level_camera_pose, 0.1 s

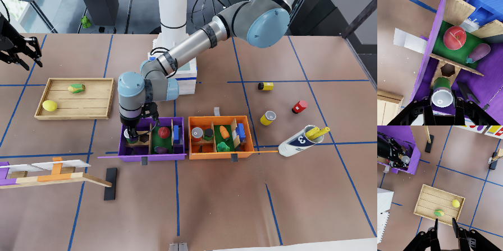R -534 498 465, 0 100 -1, -92 -1 -39, 40. L -221 722 297, -22 96 -15, 39 -5 -92, 53. Camera 793, 4 90 43, 100 -5 0
R366624366500600499408499461040 L445681324478596485539495408053

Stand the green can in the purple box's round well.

R366624366500600500408499461040 L444681324476596489539499408013
